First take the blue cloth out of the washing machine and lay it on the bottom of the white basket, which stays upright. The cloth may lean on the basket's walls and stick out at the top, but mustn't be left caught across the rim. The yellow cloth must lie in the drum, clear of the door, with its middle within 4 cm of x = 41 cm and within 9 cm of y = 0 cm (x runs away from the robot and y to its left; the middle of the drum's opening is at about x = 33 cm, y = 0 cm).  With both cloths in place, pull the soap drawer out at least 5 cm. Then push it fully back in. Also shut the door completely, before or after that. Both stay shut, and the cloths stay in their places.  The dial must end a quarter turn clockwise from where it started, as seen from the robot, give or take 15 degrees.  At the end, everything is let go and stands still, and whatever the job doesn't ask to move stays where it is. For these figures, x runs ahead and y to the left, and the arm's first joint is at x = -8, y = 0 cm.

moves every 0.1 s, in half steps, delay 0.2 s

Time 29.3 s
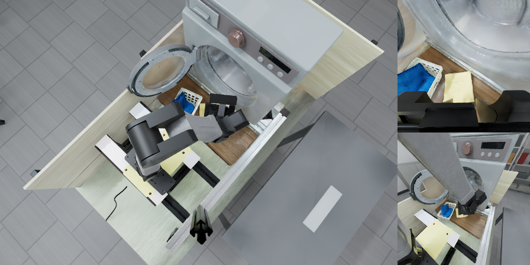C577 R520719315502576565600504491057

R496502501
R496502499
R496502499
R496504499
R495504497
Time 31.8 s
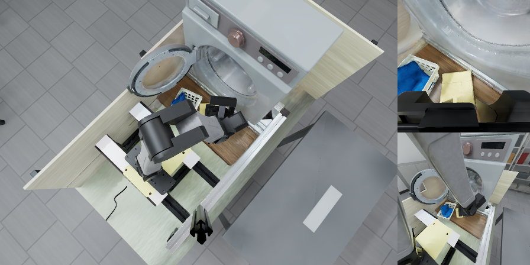C577 R520725315501575566600506492057

R514514515
R516508515
R515502513
R515498513
R515496513
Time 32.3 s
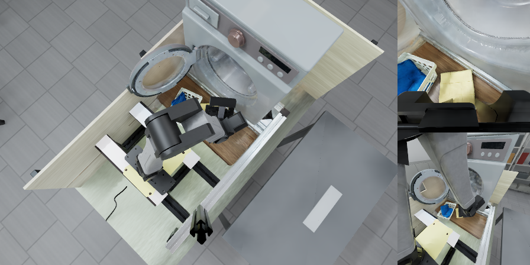C577 R520728316500575566600506492057

R515496511
R515496511
R514496509
R512496508
R509498504
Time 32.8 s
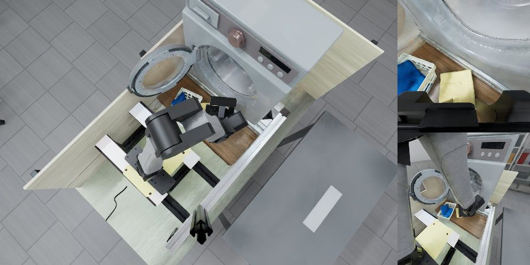C577 R520728317501575566600506492057

R506500501
hold
hold
hold
hold
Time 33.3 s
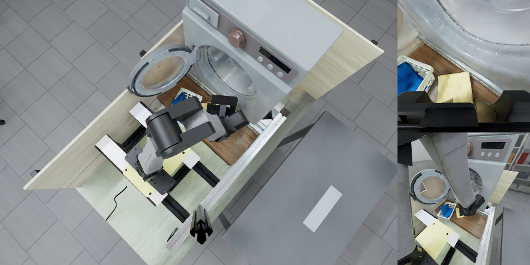C577 R522728318502575566600505492057

hold
R500504498
hold
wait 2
R500514498
R500516498
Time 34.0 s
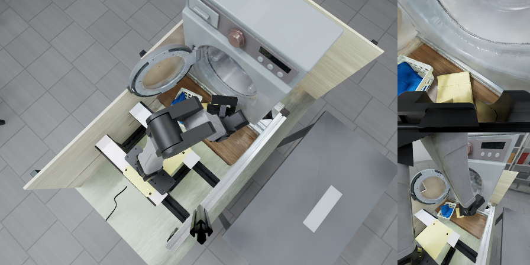C577 R522728318502575566600505492057

R500516498
R497514497
R497514495498500500460
R496514493498500500460
R498516490496500499460
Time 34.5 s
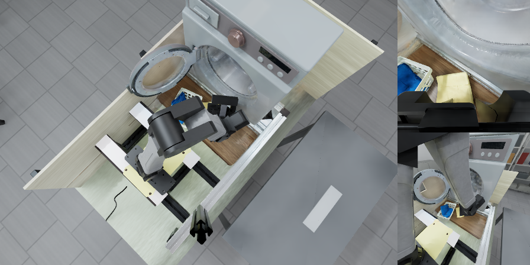C577 R522728319501573568600506492045

R481524480491500506476
R481526478489500507481
R481526478489500507481
R481526478489500507481
R481526478489500507490
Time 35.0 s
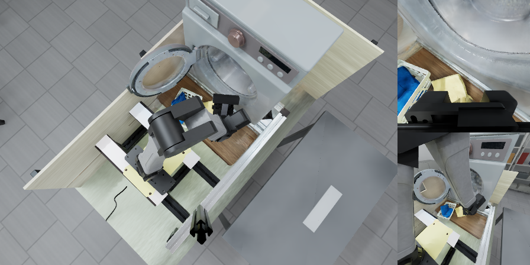C577 R524727320503571570600503492020

R481524478489500507490
R481524478489500507490
R481524478489502507490
R500500500500500500490
hold
R500500498
R496504493498500500483
R496504493496500501484
R496504493496500501484
R496504493
